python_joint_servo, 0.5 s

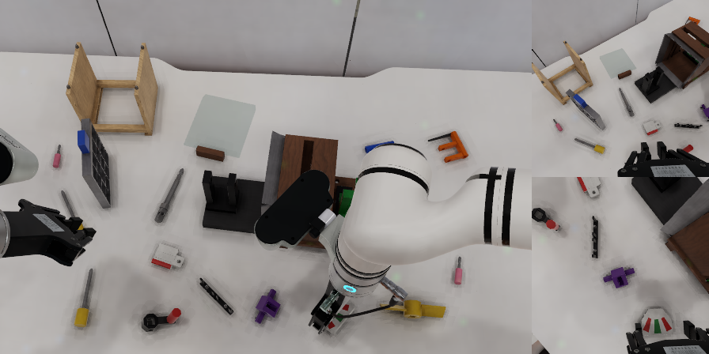R joints 76 104 -153 -70 -104 -68 207, 285 -34 48, 0 0 -100, 78 -63 0, 60. L joints -17 -42 132 114 -79 -31 -2, 325 273 177, 39 -28 -88, -58 -81 0, 16. Camera 94 51 776, 46 2 -89, 4 -100 0
right.servo_j([1.331, 1.814, -2.675, -1.221, -1.823, -1.186, 3.620])
right.gripper.move(0.060)
left.servo_j([-0.290, -0.739, 2.295, 1.990, -1.374, -0.550, -0.036])
left.gripper.move(0.016)

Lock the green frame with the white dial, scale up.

right.servo_j([1.304, 1.864, -2.697, -1.153, -1.846, -1.146, 3.592])
right.gripper.move(0.061)
